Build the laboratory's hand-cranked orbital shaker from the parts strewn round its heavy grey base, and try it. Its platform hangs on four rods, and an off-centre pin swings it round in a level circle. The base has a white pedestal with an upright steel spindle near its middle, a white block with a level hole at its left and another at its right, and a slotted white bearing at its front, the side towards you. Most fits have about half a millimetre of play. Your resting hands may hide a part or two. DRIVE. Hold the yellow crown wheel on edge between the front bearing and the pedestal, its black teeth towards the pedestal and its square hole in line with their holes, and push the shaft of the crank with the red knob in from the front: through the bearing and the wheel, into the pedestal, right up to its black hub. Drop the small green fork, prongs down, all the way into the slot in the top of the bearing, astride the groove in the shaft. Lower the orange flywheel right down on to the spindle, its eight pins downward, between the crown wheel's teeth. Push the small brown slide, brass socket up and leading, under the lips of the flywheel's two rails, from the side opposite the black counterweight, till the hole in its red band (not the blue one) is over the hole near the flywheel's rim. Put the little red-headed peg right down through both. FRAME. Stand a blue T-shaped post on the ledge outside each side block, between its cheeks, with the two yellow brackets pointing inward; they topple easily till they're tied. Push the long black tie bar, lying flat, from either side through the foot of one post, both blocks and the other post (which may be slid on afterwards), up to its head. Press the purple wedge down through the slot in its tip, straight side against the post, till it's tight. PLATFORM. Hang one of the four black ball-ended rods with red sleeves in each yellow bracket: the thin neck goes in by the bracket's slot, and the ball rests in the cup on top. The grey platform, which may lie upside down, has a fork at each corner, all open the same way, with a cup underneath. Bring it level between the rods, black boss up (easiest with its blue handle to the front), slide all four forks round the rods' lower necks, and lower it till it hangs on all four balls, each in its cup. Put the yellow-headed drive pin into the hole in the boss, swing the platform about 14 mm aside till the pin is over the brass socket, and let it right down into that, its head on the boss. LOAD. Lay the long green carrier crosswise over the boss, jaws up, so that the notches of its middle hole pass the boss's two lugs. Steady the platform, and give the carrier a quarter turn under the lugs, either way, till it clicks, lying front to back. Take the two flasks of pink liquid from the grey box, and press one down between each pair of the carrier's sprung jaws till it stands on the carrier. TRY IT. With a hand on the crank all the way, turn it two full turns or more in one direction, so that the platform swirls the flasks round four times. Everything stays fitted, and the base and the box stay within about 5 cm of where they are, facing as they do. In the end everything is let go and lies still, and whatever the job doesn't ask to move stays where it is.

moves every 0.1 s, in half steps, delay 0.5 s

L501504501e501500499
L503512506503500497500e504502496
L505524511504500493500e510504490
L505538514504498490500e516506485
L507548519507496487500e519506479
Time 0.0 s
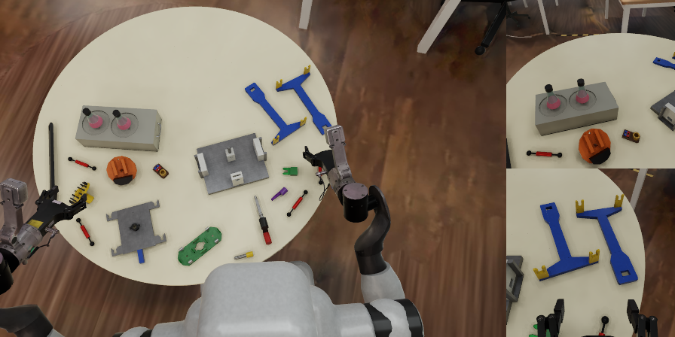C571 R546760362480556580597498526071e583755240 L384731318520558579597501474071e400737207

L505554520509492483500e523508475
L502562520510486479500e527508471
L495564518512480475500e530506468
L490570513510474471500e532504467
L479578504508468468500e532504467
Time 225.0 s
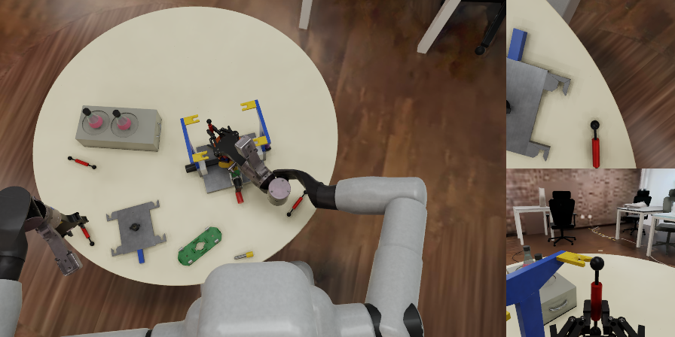C571 R467746369428498569569500572011e582710307 L369777303500600500419501441033e376696226

R487498512
R491498508
R494498503
hold
hold
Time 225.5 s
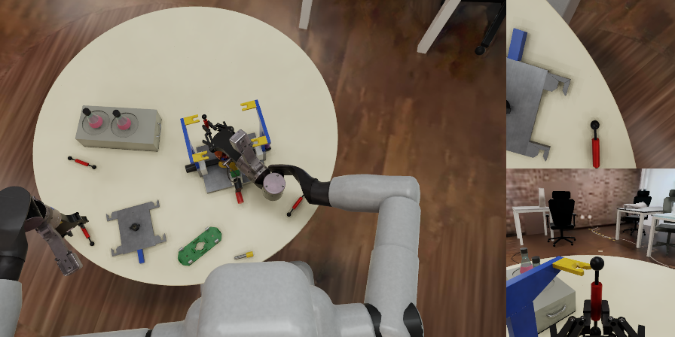C571 R464746372428498569569500572011e579711308 L369777303500600500419501441033e376696226

hold
R492500500
R487500498
R485500495
R485502495
R485502495
R485502495
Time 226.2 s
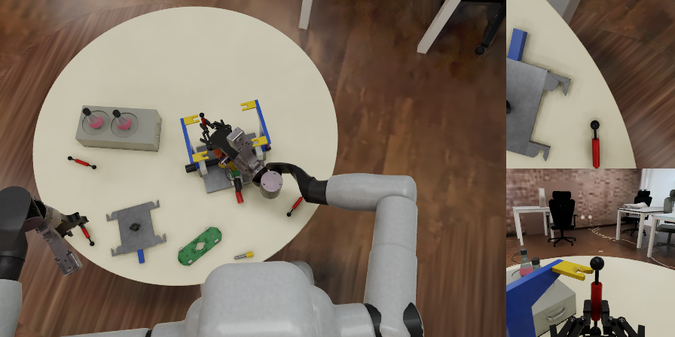C571 R462746373428498569569500572011e577711308 L369777303500600500419501441033e376696226

R489502497
R492506497
R494510497
R496510499
R499512499
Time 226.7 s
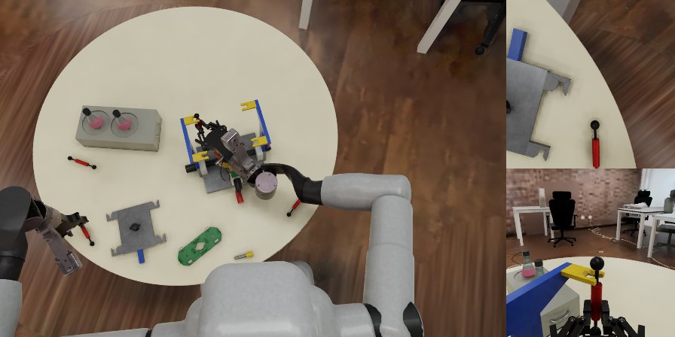C571 R459746372428498570570500572011e575712309 L369777303500600500419501441033e376696226

R499508499
R500504497
hold
hold
R499502499500500500527
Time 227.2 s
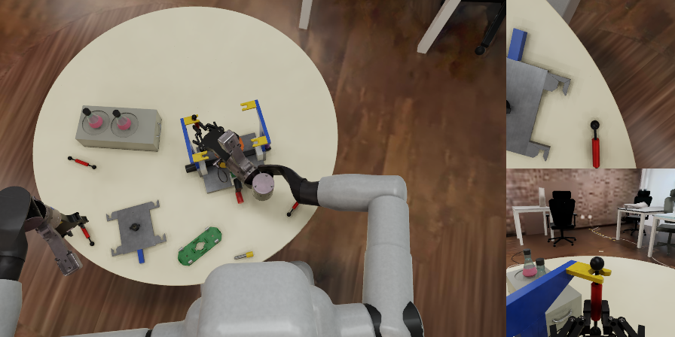C571 R457747372428498570570500572011e573713309 L369777303500600500419501441033e376696226

R499502499500500500527
R500502497500500500523
R500500497500500500507
hold
hold
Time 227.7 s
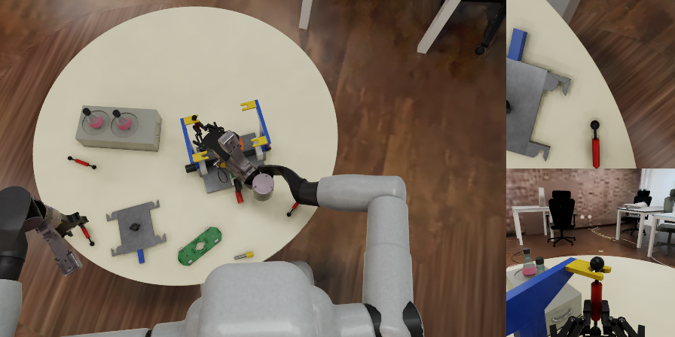C571 R457748372428498570570500572013e573713308 L369777303500600500419501441033e376696226

hold
hold
hold
hold
hold
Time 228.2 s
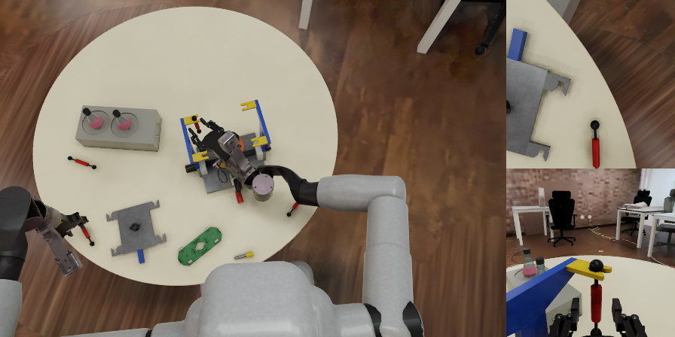C571 R457748372428498570570500572037e576713308 L369777303500600500419501441033e376696226

hold
R516504493e514498497
R556508474501500499500e553492491
R603508454e594482479
R626504437e615476464
R616496436e605474460
R577492453e573480469
R534494481e533490485
R509496497
R503498503
hold
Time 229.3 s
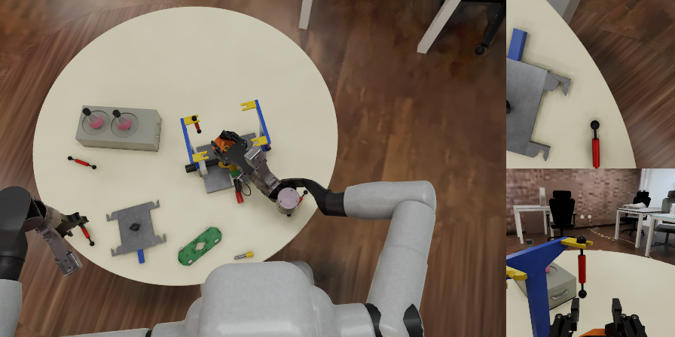C571 R479749359428498569570499572037e590710304 L369777303500600500419501441033e376696226

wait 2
R499496499500498500500e500498500
R487494490503492497500e501496501
R474492475507484493500e500494503
R461492462512476489500e499490504
R452494450514468483500e500486506
R449498438517462478500e500482506
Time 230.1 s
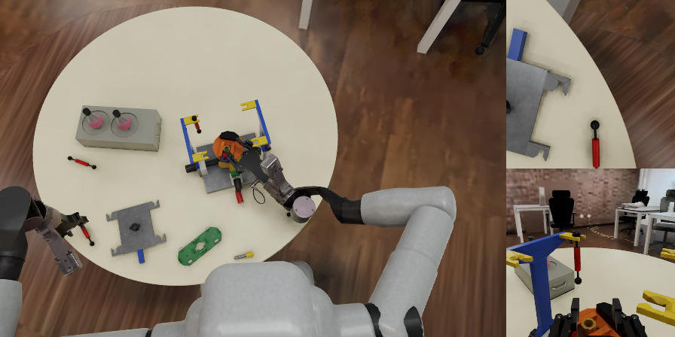C571 R483748357428498569569499572037e597708301 L369777303500600500419501441033e376696226

R452504427520456475500e501478507
R459516420522454471500e501476507
R471530417522452465500e501474507
R483542416522452459500e501472507
R503554422524452455500e503470506
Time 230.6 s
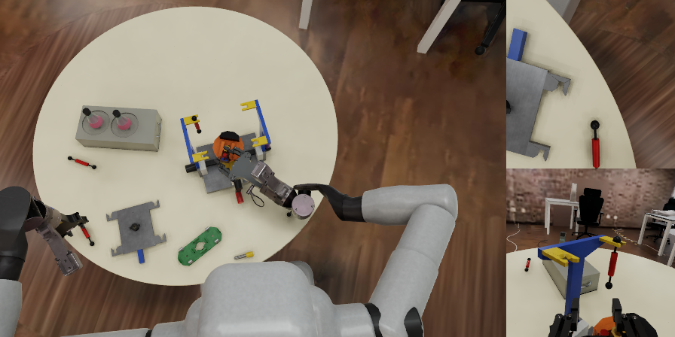C571 R474747347415501553552486584037e597706301 L369777303500600500419501441033e376696226

R521564427522454451500e501468504
R542572443522458448500e501468504
R560574456521460447500e501466504
R578574475518464444500e501466504
R592568492518470441500e501468501
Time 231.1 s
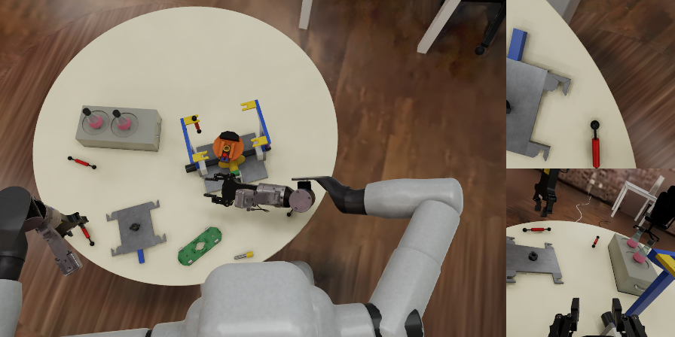C571 R466755325404524514503460591037e597700303 L369777303500600500419501441033e376696226

R602556508520476442500e501468501
R607542516517480445500e503468500
R611530526515486447500e503470500
R608518532515492449500e501472499
R604508533514496454500e501474499
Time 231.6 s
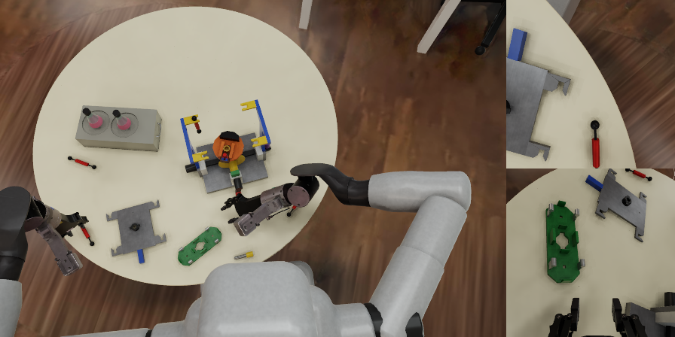C571 R481775312427567489449457575037e598692304 L369777303500600500419501441033e376696226

R594498532512498458500e501476499
R584490530509500463500e501480499
R570486524508502470500e501482499
R555486519508504476500e501486499
R538488513506502483500e500490500
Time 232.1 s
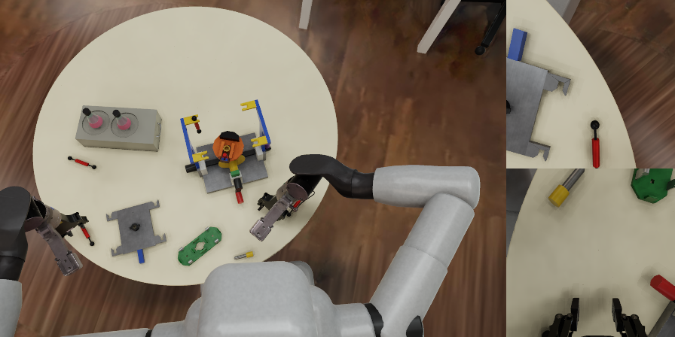C571 R509785317469595492423480561037e598685304 L369777303500600500419501441033e376696226

R521492507503500492500e500494500
R508496503e500498500
hold
hold
hold
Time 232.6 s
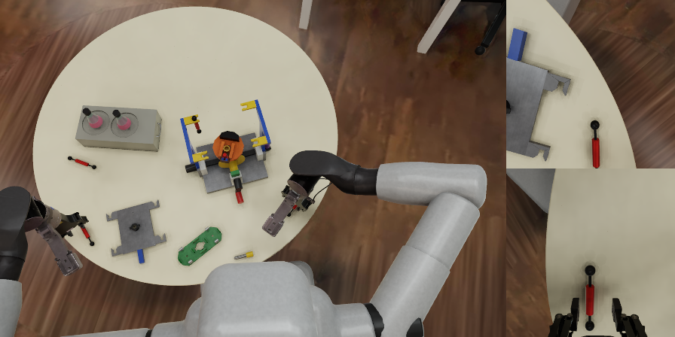C571 R528783323498600499421498561037e598680303 L369777303500600500419501441033e376696226

hold
Le500504503
L499500504e500502506
L498502507e498500510
L496502510e498496513
L494498511e498494513
L490496510e498492513
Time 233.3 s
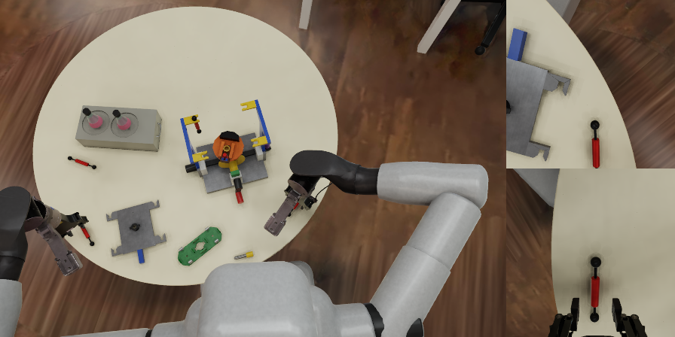C571 R530783324500600500421500561037e599680303 L369777303500600500419500441033e376696226

L490496510e500492511
L489496508e498494510
L491496505e498496507
L494496503e500496503
L496498499
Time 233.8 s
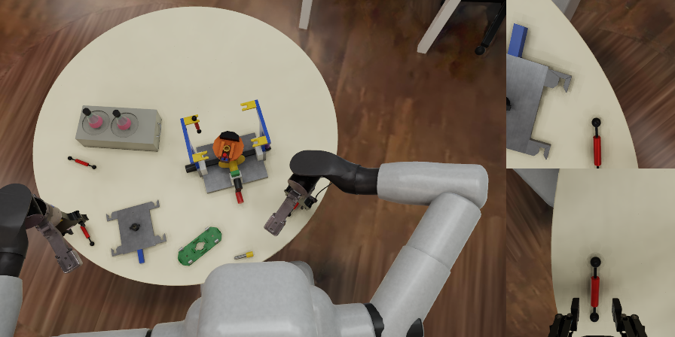C571 R530783324500600500421500561037e599680303 L369778304501600500419501441033e375695228

hold
hold
hold
hold
hold
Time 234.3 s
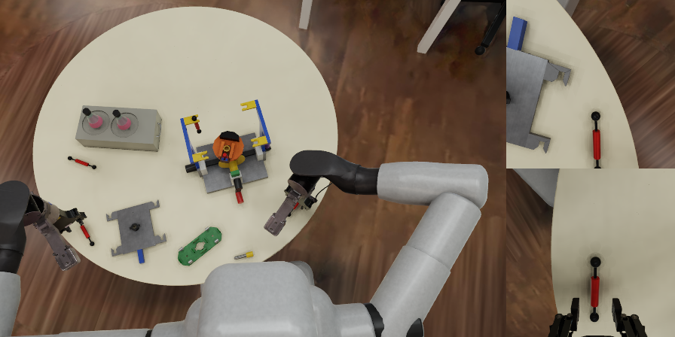C571 R530783324500600500421500561037e599680303 L368777306501600500419501441033e375694230

hold
L500500500500498500489
L500500500500500500489
L500500500500500500493
hold
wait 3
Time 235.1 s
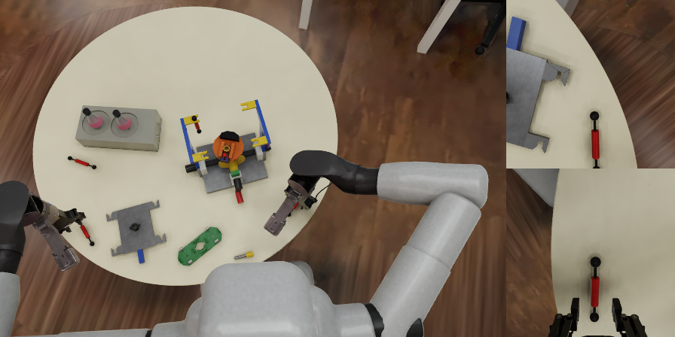C571 R530783324500600500421500561037e599680303 L367777306501600500419501441026e375694229

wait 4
L500522503e501512507
L499568504e505534514
L503610500e508552520
L509600492e508546514
L509550492e504524507
L503514497
hold
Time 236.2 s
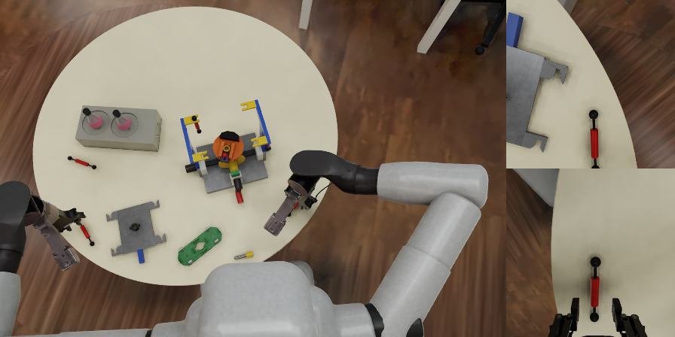C571 R530783324500600500421500561037e599680303 L366782307499600501419500441022e376696230

hold
hold
L503500500500500500478
L503500500500500500478
L501500501500500500488
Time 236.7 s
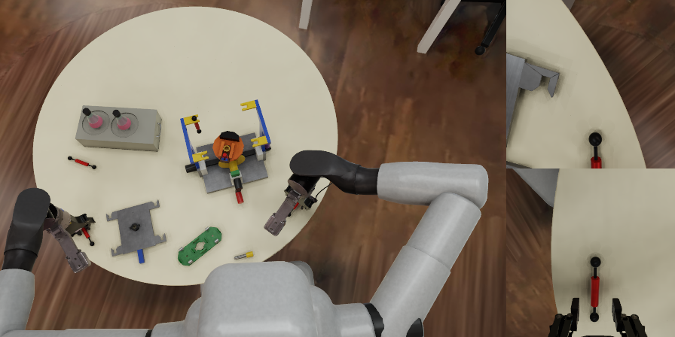C571 R530783324500600500421500561037e599680303 L367794305500600500419500441022e376702232

L501500501500500500490
L501500501500500500490
L503500500500500500490
L503488500
L501476501
L499468501
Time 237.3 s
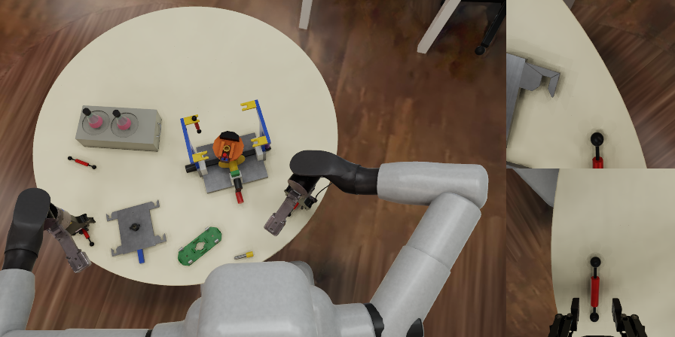C571 R530783324500600500421500561037e599680303 L367794306500600500419500441011e376702232

L499466501
L499466501
L500466503
L500466503
L500466503
L499478501
L500490503
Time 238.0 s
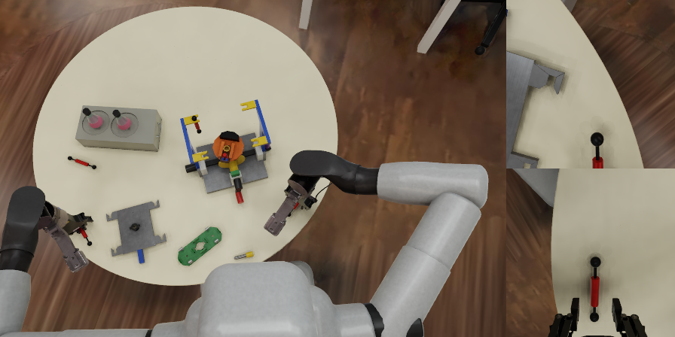C571 R530783324500600500421500561037e599680303 L367788305500600500420500441011e376699231

hold
hold
hold
L541502516506500489490e501504501
L643504551519496462490e501512501
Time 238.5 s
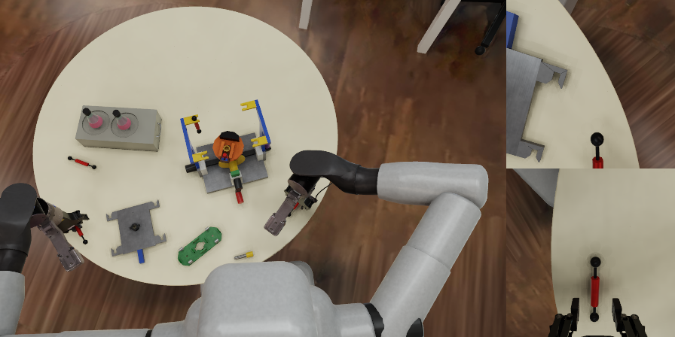C571 R530783324500600500421500561037e599680303 L367783305500600500420500441011e376697230

L759490582531488431490e503520503
L822456584534482412490e504526501
L699464542518490447490e503518500
L675446526512488449490e504518499
L687420533514480439490e503518497
L657428519511486448490e503516497
L559472501503494480490e501508496
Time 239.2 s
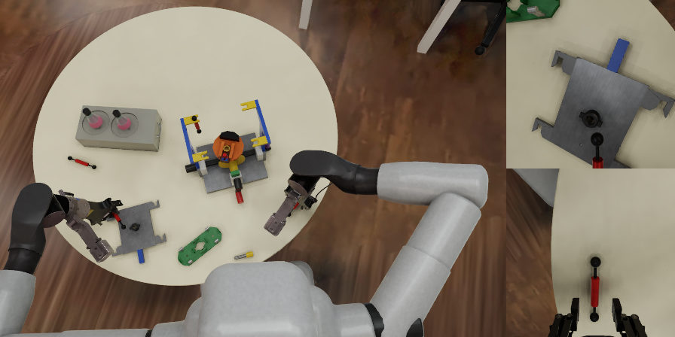C571 R530783324500600500421500561037e599680303 L403780318534592518431537438011e376699231

L511496497
hold
hold
hold
L518500502499498493490e503512503
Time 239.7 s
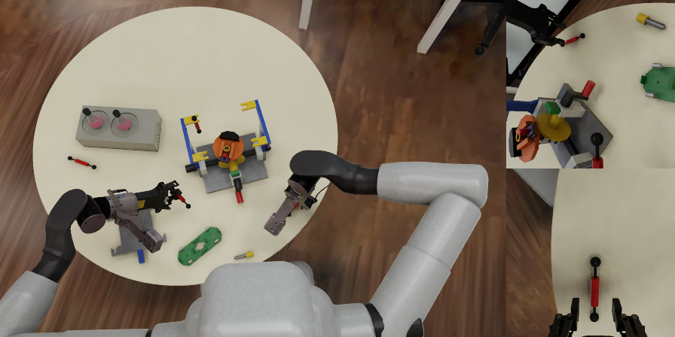C571 R530783324500600500421500561037e599680303 L446765326567566534464570438011e377703231

L563496511501494472490e510538507
L617484521498486446490e521570513
L651476524493478426490e536598515
L662464530490472415490e554614512
L652458531485466415490e568616510
L630458531480466422490e576608504
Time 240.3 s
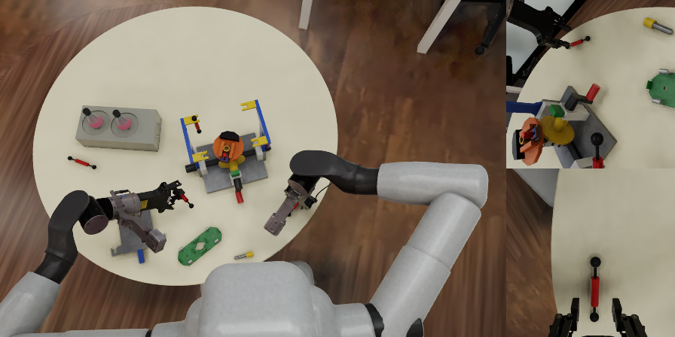C571 R530783324500600500421500561037e599680303 L452763328572559537471573438011e379709231

L604462525480470430490e576592499
L575474517481476446490e567568497
L544490511486484469490e542540498
L520498503493494487490e518516499
L504502499
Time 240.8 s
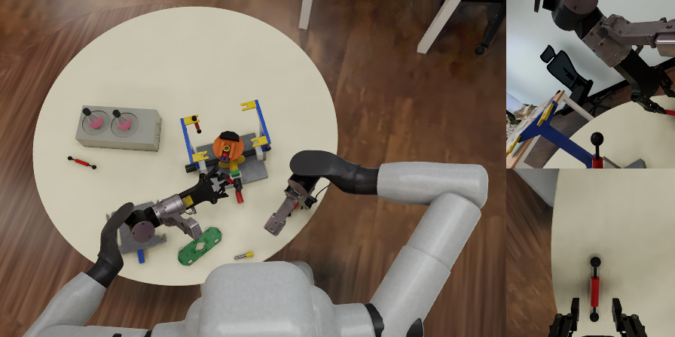C571 R530783324500600500421500561037e599680303 L487753337582507556540563434011e390730234

hold
hold
hold
hold
L498498516500494497490e508506503
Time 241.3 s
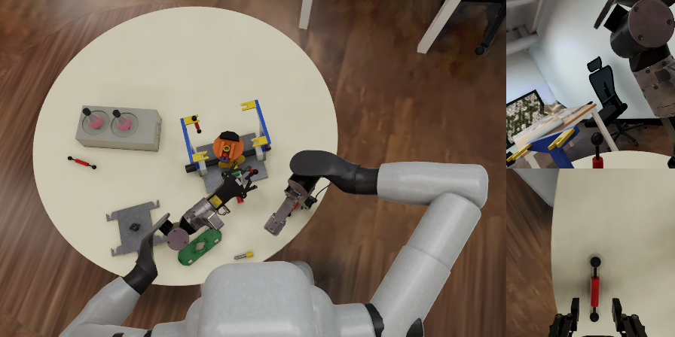C571 R530783324500600500421500561037e599680303 L498748340575492566562544435011e401742234

L488488556495480489490e529524513
L477478606488464479490e559542527
L465472639484452471490e584552538
L463476644478448466490e601552547
L468488631474450464490e609544550
L478498604472458468490e604530547
L491504575475470474490e587518539
L501500544485482484490e557510525
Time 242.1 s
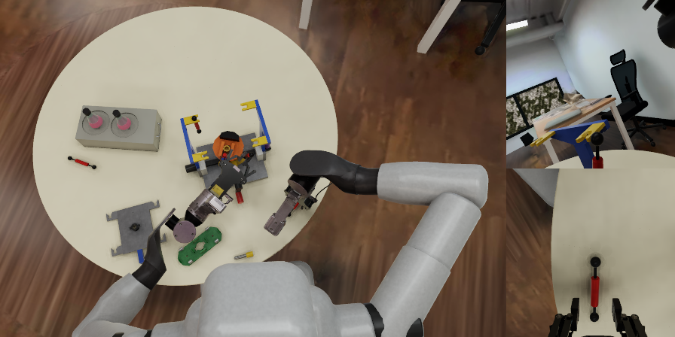C571 R530783324500600500421500561037e599680303 L494747354561490579577533445011e408747237

L500498520494492494490e525502512
L497498506
L497498503
L497498503
L497498503
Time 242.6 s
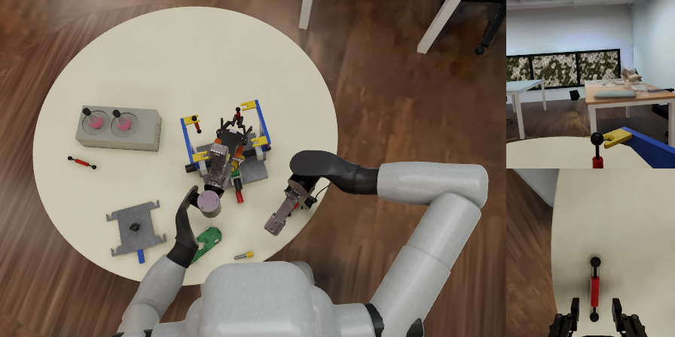C571 R530783324500600500421500561037e599680303 L488747380527499596596501473011e430756246

L497498503
L497496503
L499496501
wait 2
L504498501
L510498504
L510498504
L511500503
L511502503
L513502502
L510500502
L510498502
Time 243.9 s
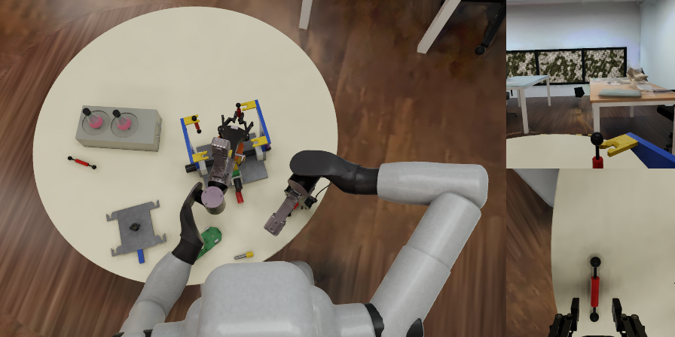C571 R530783324500600500421500561037e599680303 L489747382525500597597499475011e434756248

L510498502e494496511
L511500503e493496513
L508500503
L507502502
L506506500
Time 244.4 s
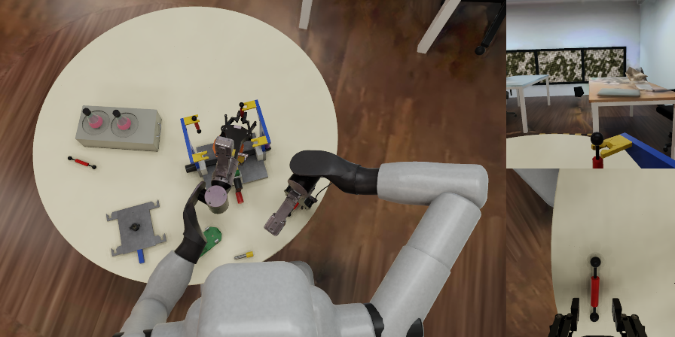C571 R530783324500600500421500561037e599680303 L491747382525500597597499475011e435756249

L506504500
L506506500
L503506500
L503506500
hold
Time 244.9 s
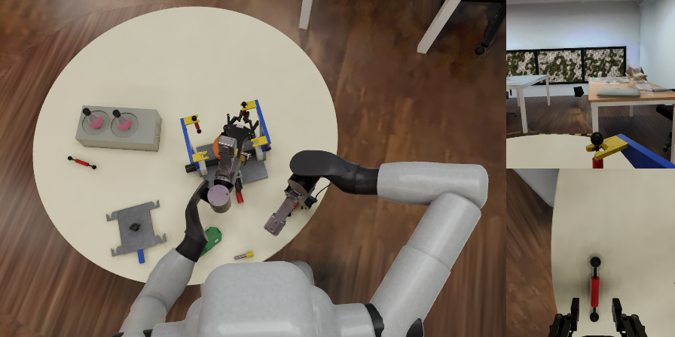C571 R530783324500600500421500561037e599680303 L492748383525501597597500475011e435756251

Le491496505
Le491496505
hold
hold
L500500500500500500527
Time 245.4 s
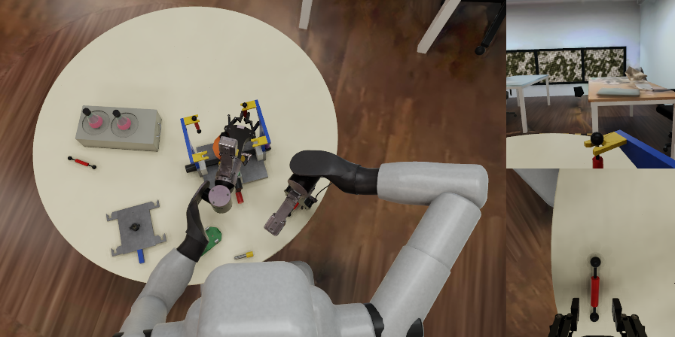C571 R530783324500600500421500561037e599680303 L493749383524500597597500476011e435756251

L500500500500500500527
L500500500500500500522
L500500500500500500506
hold
hold
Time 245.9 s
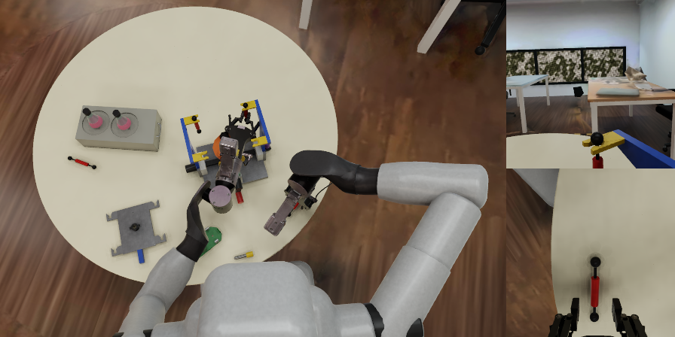C571 R530783324500600500421500561037e599680303 L493749383525500597597500475013e434755251

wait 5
L485502478e486504477
L462502437e462506437
L456502423e455504424
L475504454e474502456
L492502486
hold
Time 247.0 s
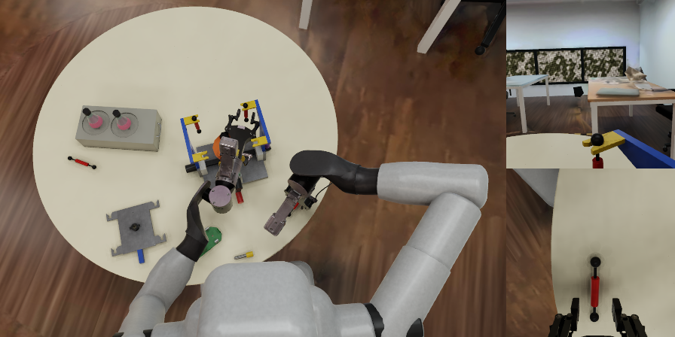C571 R530783324500600500421500561037e599680303 L492749382525500597597500475037e433755249

hold
hold
L497474503e501500504
L500420506e502498520
L500370503e504496533
